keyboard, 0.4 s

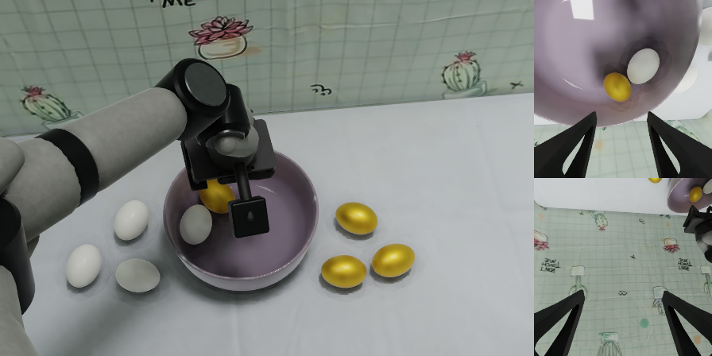R 274 448 315, -18 60 78, -98 -3 -21, 89. L -61 738 473, -21 96 19, -95 -15 -29, 58. Camera 848, 0 84 54, 100 0 0

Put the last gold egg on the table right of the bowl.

R> x1 L> a10 f46 w12 q6
